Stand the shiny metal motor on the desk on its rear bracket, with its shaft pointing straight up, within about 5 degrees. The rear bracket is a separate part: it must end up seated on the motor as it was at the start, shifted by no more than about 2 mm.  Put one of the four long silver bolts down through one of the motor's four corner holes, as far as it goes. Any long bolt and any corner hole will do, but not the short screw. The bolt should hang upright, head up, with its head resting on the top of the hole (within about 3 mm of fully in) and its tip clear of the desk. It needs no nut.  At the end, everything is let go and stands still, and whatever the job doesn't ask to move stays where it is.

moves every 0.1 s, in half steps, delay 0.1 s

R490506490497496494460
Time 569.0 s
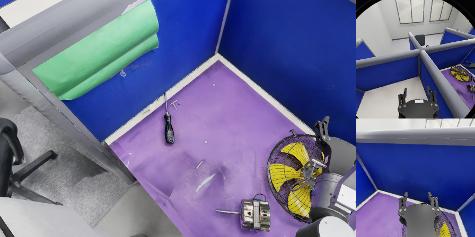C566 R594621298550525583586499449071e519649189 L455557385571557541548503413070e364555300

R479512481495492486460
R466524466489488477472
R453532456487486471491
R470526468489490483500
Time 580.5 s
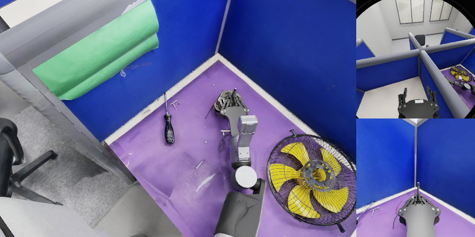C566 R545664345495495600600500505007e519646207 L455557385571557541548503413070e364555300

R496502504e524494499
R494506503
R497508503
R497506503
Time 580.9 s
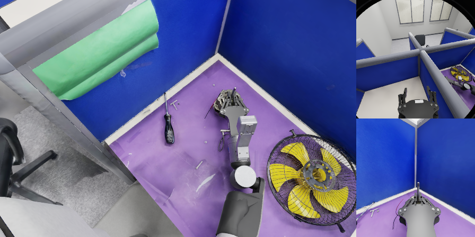C566 R544664345495494600600500505007e522645207 L455557385571557541548503413070e364555300

R499506501
R497506500
R497506500
R497506500
R497506500
R497506500
R497506500
R497502500499500501515
R497500500499500501515
R499494479500500500512
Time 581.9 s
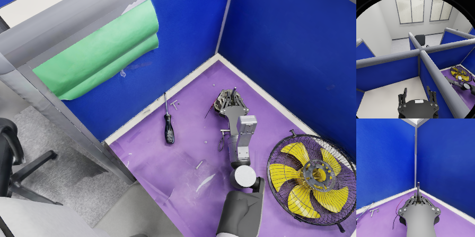C566 R544664345495494600600500505014e522646206 L455557385571557541548503413070e364555300

R503488459
R493502440491506503500e500516421
R482510432484514504500e489518406
R472510444486510502500
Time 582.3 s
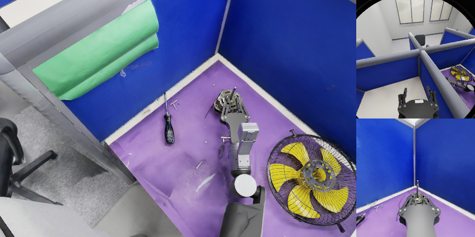C566 R544664337499498600600502501021e521648196 L455557385571557541548503413070e364555300

R466514447484512504500
R465518442479516506500
R469514458486510505500
R470512457486512505500
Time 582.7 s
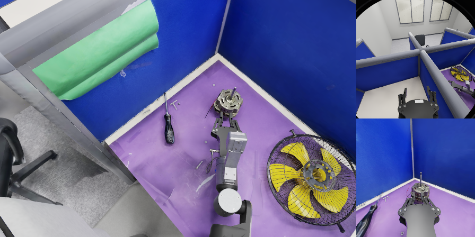C566 R538667326509511599599504490021e515650182 L455557385571557541548503413070e364555300

R469518447479518506500
R467510459486510505500
R467510459486512505500
R469516447479518506500
